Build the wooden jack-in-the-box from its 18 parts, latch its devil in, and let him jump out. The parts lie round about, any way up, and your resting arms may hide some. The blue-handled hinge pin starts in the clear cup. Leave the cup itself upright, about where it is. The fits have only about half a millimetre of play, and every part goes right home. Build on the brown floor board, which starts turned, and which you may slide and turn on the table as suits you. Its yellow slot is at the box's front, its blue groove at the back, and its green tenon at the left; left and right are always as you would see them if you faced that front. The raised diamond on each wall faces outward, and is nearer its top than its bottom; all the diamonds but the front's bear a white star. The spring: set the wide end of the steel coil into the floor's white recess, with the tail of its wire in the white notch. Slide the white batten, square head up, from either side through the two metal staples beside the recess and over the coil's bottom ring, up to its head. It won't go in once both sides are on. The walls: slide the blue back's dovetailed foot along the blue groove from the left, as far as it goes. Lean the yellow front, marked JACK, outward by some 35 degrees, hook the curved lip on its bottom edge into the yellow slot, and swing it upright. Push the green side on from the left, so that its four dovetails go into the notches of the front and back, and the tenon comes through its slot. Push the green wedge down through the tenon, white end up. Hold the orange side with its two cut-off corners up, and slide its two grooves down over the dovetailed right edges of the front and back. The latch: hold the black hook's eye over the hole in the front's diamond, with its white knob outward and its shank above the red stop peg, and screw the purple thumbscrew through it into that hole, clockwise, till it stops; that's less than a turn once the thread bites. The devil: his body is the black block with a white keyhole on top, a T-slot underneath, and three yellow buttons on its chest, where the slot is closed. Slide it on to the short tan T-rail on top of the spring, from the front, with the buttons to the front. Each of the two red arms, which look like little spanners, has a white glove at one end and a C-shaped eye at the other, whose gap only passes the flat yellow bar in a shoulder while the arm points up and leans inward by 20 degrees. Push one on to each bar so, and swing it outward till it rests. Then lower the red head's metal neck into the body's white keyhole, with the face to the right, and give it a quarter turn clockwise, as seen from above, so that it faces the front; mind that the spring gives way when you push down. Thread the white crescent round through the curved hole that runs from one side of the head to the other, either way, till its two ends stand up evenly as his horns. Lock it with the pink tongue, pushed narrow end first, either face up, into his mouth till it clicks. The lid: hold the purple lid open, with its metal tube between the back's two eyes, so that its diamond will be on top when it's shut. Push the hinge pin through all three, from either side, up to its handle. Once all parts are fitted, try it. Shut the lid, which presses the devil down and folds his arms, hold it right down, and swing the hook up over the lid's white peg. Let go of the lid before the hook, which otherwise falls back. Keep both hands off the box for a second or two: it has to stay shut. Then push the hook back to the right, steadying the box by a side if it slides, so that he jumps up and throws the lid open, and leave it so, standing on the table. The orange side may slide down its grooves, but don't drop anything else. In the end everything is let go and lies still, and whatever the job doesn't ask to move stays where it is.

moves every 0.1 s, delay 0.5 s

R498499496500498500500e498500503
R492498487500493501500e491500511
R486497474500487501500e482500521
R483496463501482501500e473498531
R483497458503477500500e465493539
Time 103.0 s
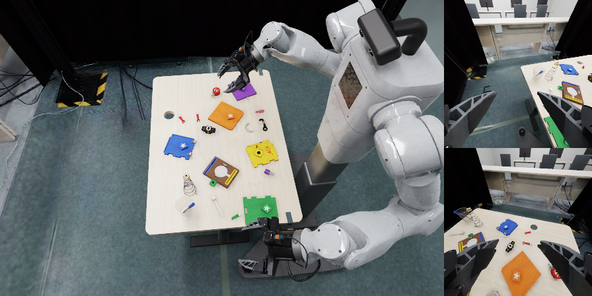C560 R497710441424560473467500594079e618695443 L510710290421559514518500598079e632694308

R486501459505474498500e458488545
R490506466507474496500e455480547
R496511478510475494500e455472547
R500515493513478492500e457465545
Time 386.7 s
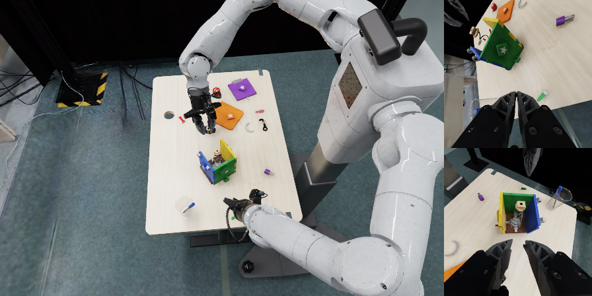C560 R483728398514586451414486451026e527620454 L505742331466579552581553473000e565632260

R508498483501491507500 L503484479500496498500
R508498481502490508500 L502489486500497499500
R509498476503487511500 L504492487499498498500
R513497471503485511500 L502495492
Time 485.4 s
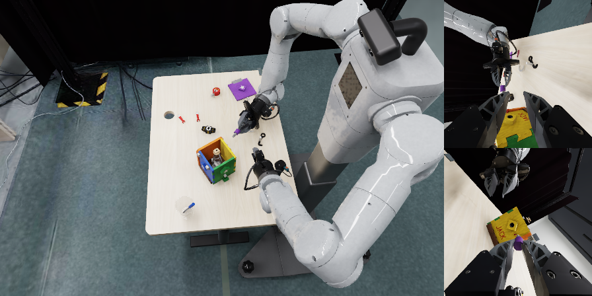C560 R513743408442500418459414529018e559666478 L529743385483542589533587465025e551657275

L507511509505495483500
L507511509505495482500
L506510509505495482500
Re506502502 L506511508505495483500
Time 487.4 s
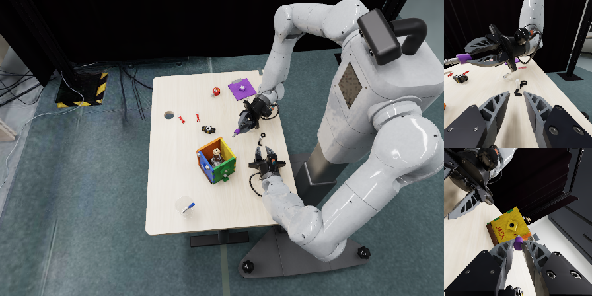C560 R513743408442500418459414529018e563667480 L540760400491527596600507507025e555679290

hold
hold
hold
hold
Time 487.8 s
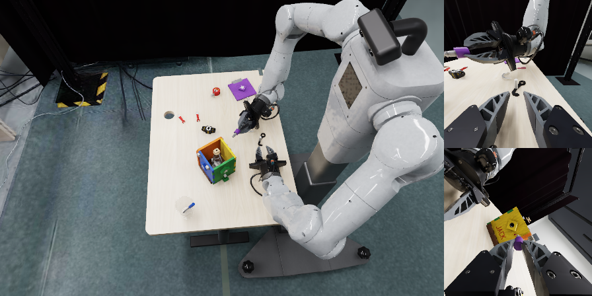C560 R513743409442500419459414529018e564667480 L540762401492526596600500508025e556681291

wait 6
L500502506
L499504512500499499500
L499505517501498499500
L498505517
L499504515
L500500500
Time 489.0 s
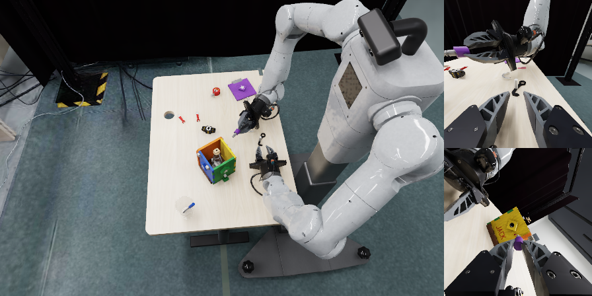C560 R513743409442500419459414529018e564667480 L541762401492526596600500509025e556681292

L500500500
L500502497
L499499501
L500499500
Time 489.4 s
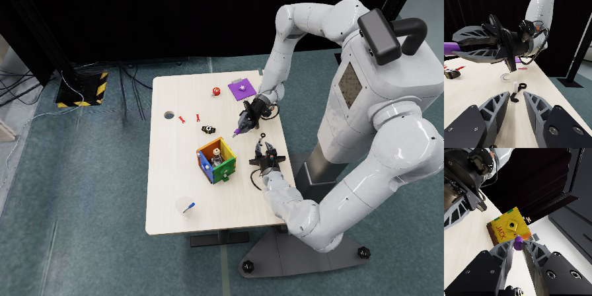C560 R513743409442500419459414529018e564667480 L540763407490525596599499510025e556683296

hold
hold
hold
hold
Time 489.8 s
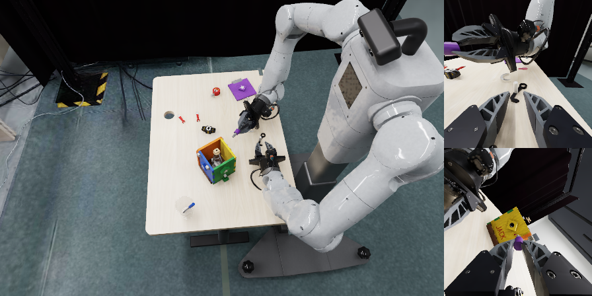C560 R513743409442500419459414529018e564667480 L540763407490525596599499511025e556684296

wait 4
L500499495
L500498491
L501497491499501500500
L501497494
L500498495
L501499495
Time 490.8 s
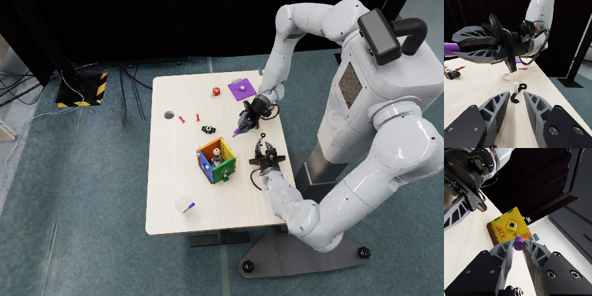C560 R513743409442500419459414529018e564667480 L540763407490525596599499511025e556683296

L501498495500501501500
L501498495
L500498496
L501499498
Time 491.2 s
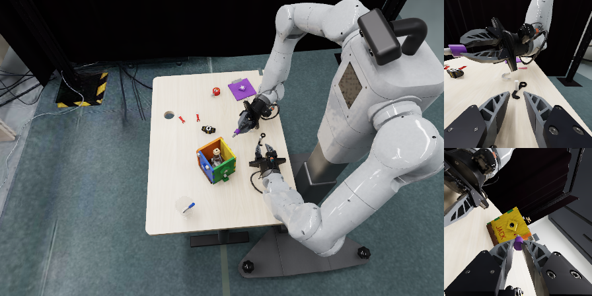C560 R513743409442500419459414529018e564667480 L540762403490526596599499510025e556682293

hold
hold
hold
hold
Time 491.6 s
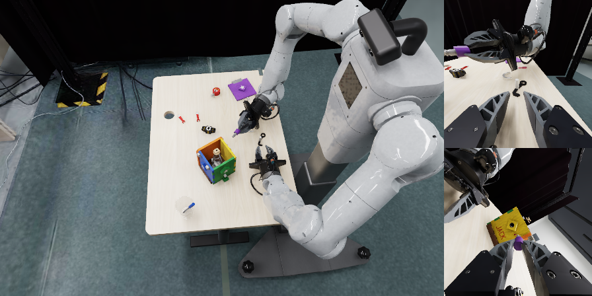C560 R513743409442500419459414529018e564667480 L540762401491526596600500510025e556681292

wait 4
L501501501
L501501502501499499500
L501504509
L500506516500498499500
L498505518
L498504515
L497503513
L498503510
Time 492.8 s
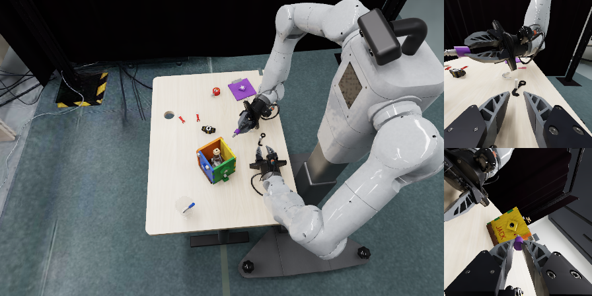C560 R513743409442500419459414529018e564667480 L541762401491526596600500510025e556681292

L499504508
L500505506
L501506505
L502506504
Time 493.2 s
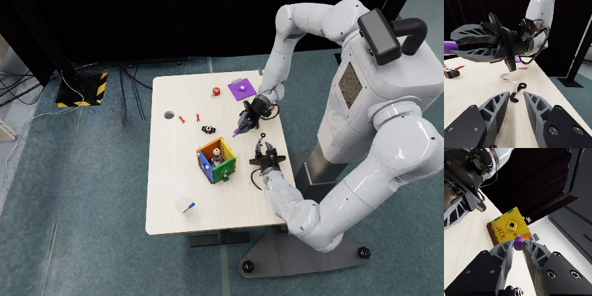C560 R513743409442500419459414529018e564667480 L540763408490525596599499511025e556684296

L500500500500500500500
L500500500
L499502499
L499502501
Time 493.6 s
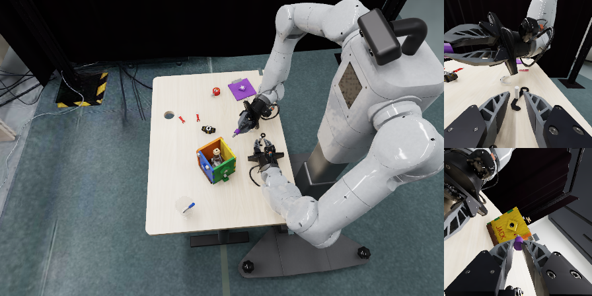C560 R513743409442500419459414529018e564667480 L539763411490524596599499511025e556685299

L500502500
L500502500
L500502500
L500502500
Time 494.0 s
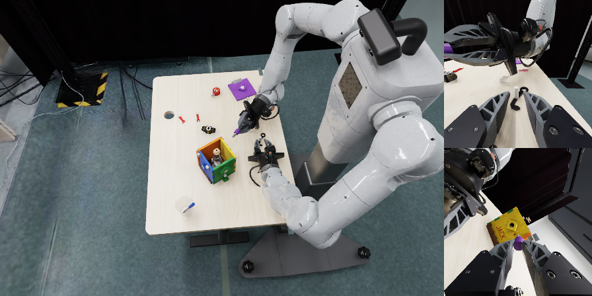C560 R513743409442500419459414529018e564667480 L539763411490524597599500510025e556685298

L500502500
L500502500
L500502500
L502501491499499499500
L503501484
L503500482498499500500
L501498491
L501498493
L500499493
L500500491
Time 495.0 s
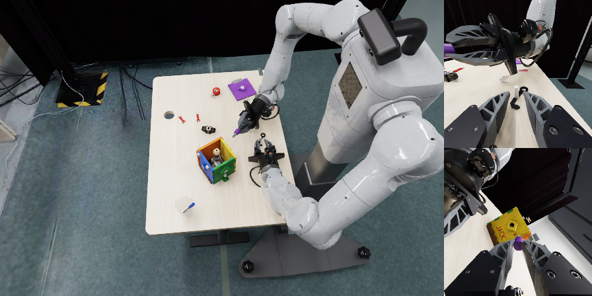C560 R513743409442500419459414529018e564667480 L540763409490525596599499511025e556684297

L501499493
L501499494
L500499496500499499500
L500499496
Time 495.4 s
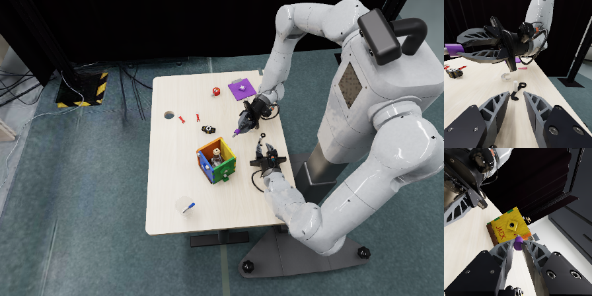C560 R513743409442500419459414529018e564667480 L541763404489526596599499512025e557683293

L501500495
L500500496
hold
hold
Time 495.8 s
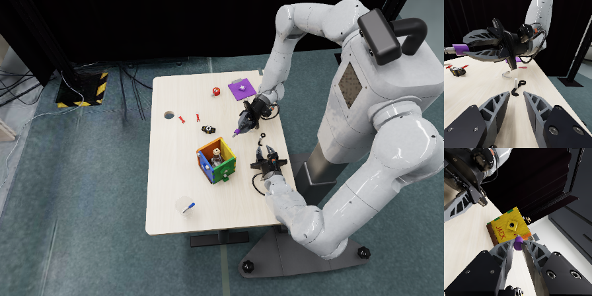C560 R513743409442500419459414529018e564667480 L541762401489526596599499512025e557682291

hold
hold
hold
hold
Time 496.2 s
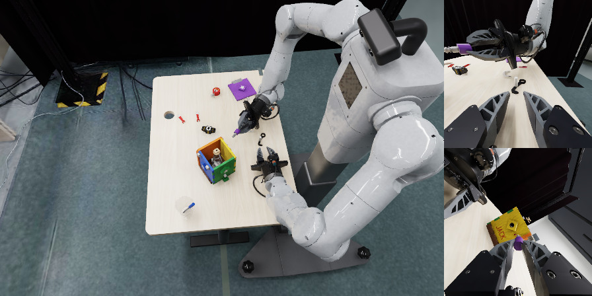C560 R513743409442500419459414529018e564667480 L541762400488526596599498513025e558682290

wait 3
L500501503
L499501506
L498503513
L498504518
L499503513
L499503511
L498504511
L499503513
L499503509
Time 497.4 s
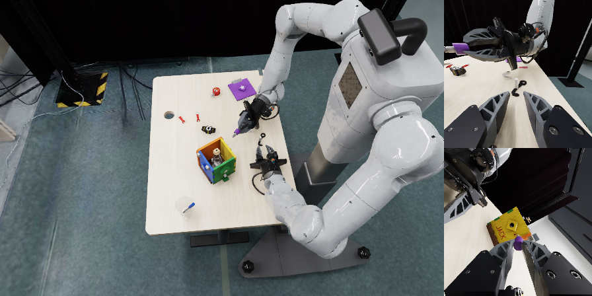C560 R513743409442500419459414529018e564667480 L541763403488526596599499512025e557682292

L500504507
L500500500
L500500500
L500502497
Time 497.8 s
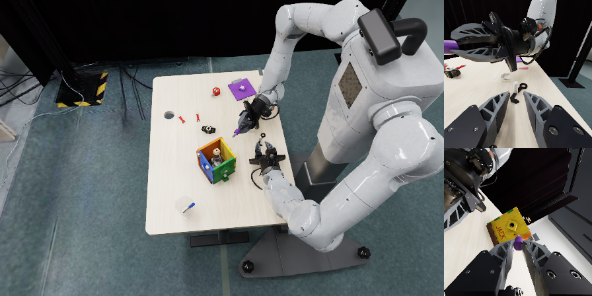C560 R513743409442500419459414529018e564667480 L540764408488526596599499512025e557684296

L501500496
L501500497
hold
hold
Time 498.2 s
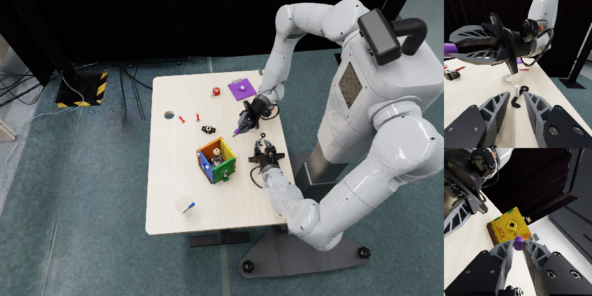C560 R513743409442500419459414529018e564667480 L539763409488526596599499513025e556684297

hold
hold
hold
hold
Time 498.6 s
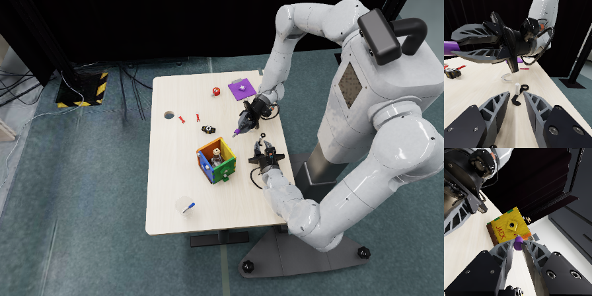C560 R513743409442500419459414529018e564667480 L539763408488526596599498513025e557684296

hold
L502499493
L503498487501500501500
L502498486
L501499492
L501499494
L501499494
L501499493
L501499494
L501499495
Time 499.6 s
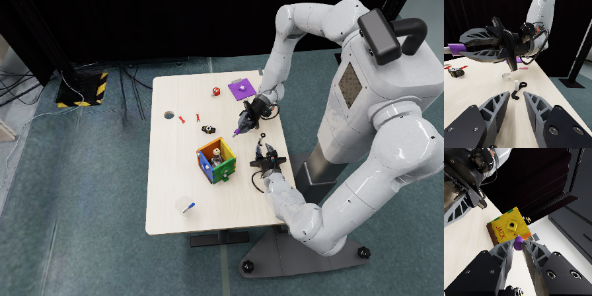C560 R513743409442500419459414529018e564667480 L540763404488525596599499513025e558683293

L501499496
L501499496500501500500
L501499496
L500499497
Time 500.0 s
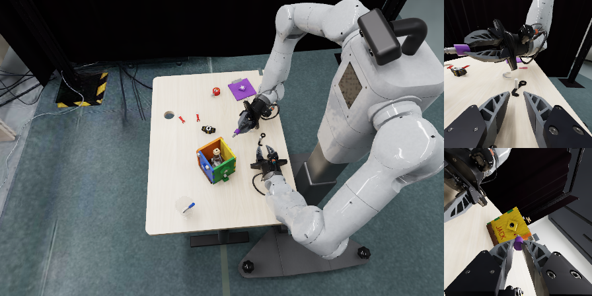C560 R513743409442500419459414529018e564667480 L541762402488525596599499513025e558682291

hold
hold
hold
hold
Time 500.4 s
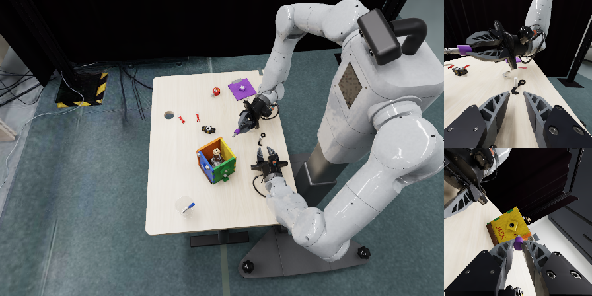C560 R513743409442500419459414529018e564667480 L541762400489525596599499512025e558682290

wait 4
L499501504
L499502508
L498504515
L497505519500500499500
L498503514
L498503511
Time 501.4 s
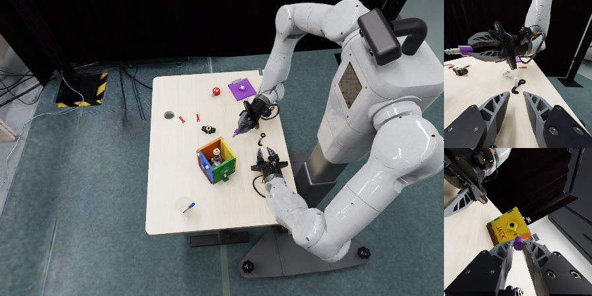C560 R513743409442500419459414529018e564667480 L541762399489525596599499512025e558682290

L498505512
L499504513
L500500500
L500500500
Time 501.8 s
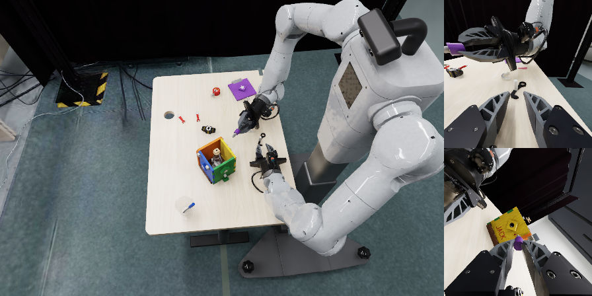C560 R513743409442500419459414529018e564667480 L541763405489525596599499511025e557683294

L500503493
L501501495
L501500497
L500500501
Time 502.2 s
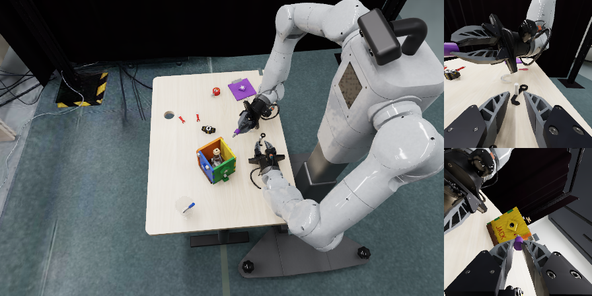C560 R513743409442500419459414529018e564667480 L540763408490524596599499511025e557684296

hold
hold
hold
hold
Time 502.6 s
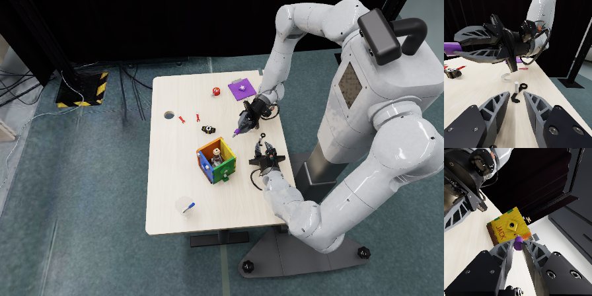C560 R513743409442500419459414529018e564667480 L540763407489525596599499511025e557684295

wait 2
L501499494
L502498489
L502499487
L501499493
L501499494
L501498493
L501499493
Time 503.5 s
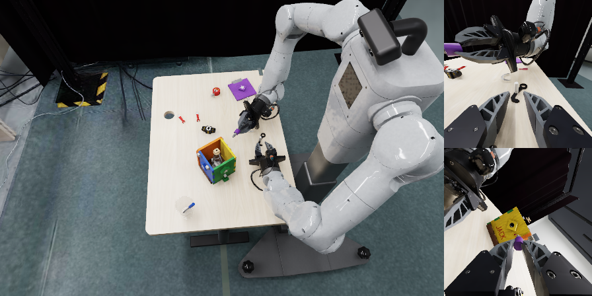C560 R513743409442500419459414529018e564667480 L540763406489525596599498512025e557684295

L501499494
L501499494
L501499494
L501499495
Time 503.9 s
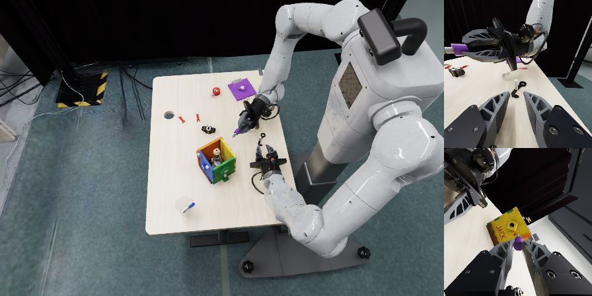C560 R513743409442500419459414529018e564667480 L541762402489525596599498512025e558683292

L501499497
hold
hold
hold
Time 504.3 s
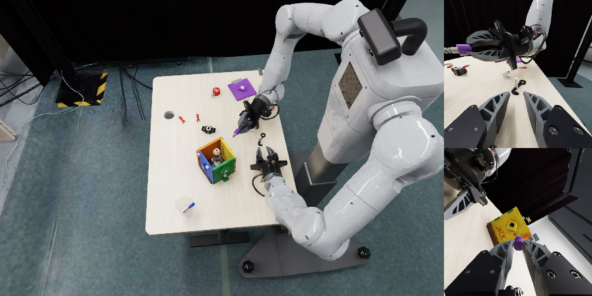C560 R513743409442500419459414529018e564667480 L541762400489525596599498512025e558682290

hold
hold
hold
hold
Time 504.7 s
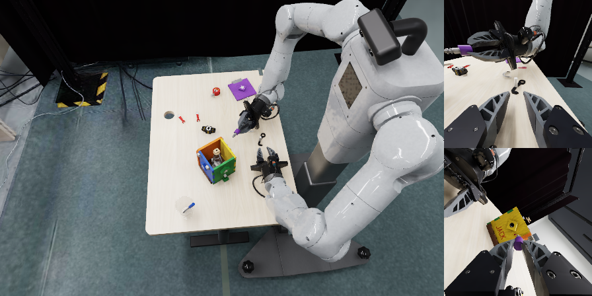C560 R513743409442500419459414529018e564667480 L541762399489525596599498512025e558681290

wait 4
L500499501
L499499503499500500500
L499498505
L499497504499500500500
L499497505
L499497505499500500500
L499497506498500500500
L499496507
L498496506499500499500
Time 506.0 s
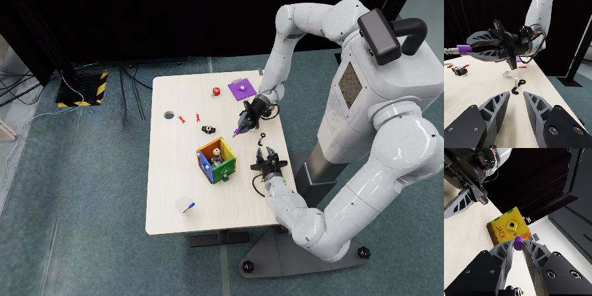C560 R513743409442500419459414529018e564667480 L541762400489527596599499511025e558681290

L498497505
L499496506
L499498506499500500500
L499498507
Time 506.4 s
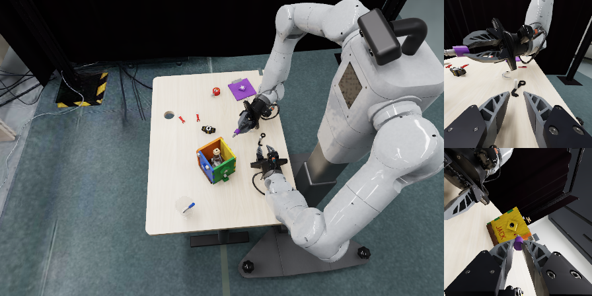C560 R513743409442500419459414529018e564667480 L541761402489529595599499511025e557680290

L498497507
L499498506499500500500
L499499506
L499499507
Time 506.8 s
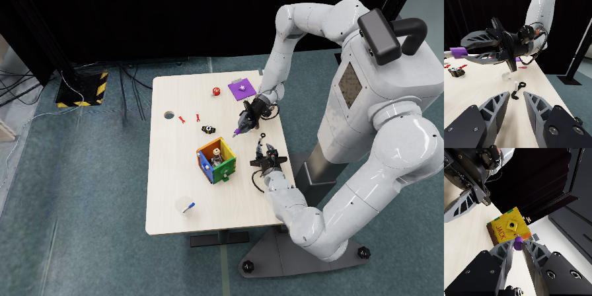C560 R513743409442500419459414529018e564667480 L541760403490531595599498511025e556680290

L499500507
L498502506
L499501504
L500501504
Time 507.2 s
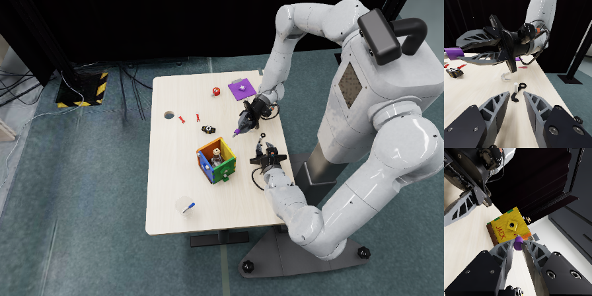C560 R513743409442500419459414529018e564667480 L540760405490532594599499511025e555680291

L500502505
L500502506
L499501506
L499501505
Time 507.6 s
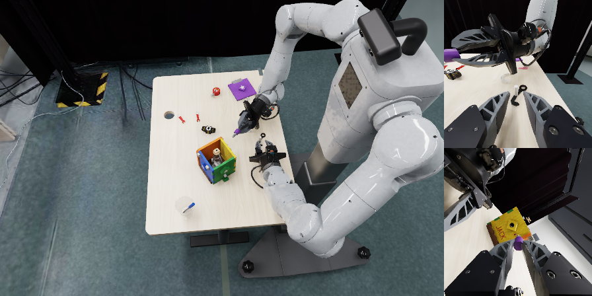C560 R513743409442500419459414529018e564667480 L540760407490532594599499511025e555680292

L499501505
L500502505
L500501506
L500502506
